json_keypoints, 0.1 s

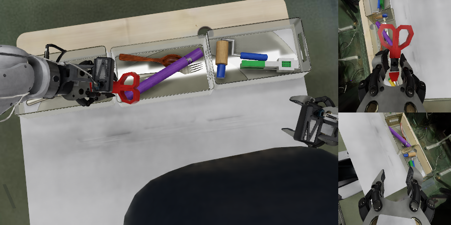R 277 -242 254, 42 65 -63, 90 -41 18, 60. L 412 138 197, -3 -70 -72, -97 20 -15, 27. Camera 187 34 1117, 16 -2 -99, -15 -99 0
{"right": {"points": [226.1, -320.1, 329.8, 240.8, -225.6, 247.1, 312.5, -258.2, 261.2]}, "left": {"points": [416.1, 221.3, 283.4, 389.6, 142.5, 193.8, 435.2, 133.1, 200.9]}}

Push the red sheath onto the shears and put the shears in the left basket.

{"right": {"points": [227.3, -324.5, 328.0, 243.0, -231.2, 244.1, 313.8, -266.1, 256.6]}, "left": {"points": [427.9, 233.1, 278.7, 418.7, 159.5, 183.9, 438.2, 156.3, 186.6]}}
